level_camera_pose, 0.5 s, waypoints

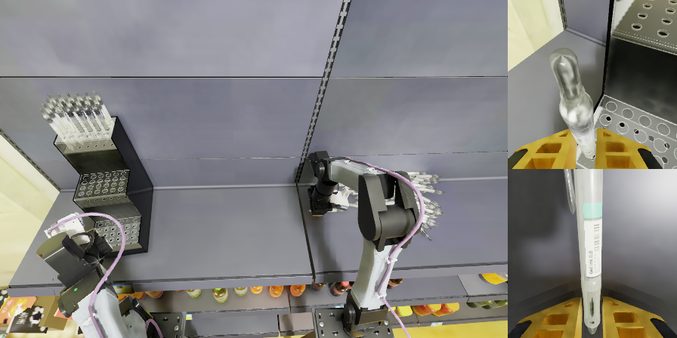R 242 793 445, 0 100 -1, 3 -1 -100, 9. L -438 661 281, -50 48 72, 82 -2 58, 10. Camera 805, 2 78 62, 100 -3 0
R560698361500600499503499400009 L391665320450548572582498558010

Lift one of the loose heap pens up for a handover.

R560698361500600499503499400000 L391670321449548572582500558000
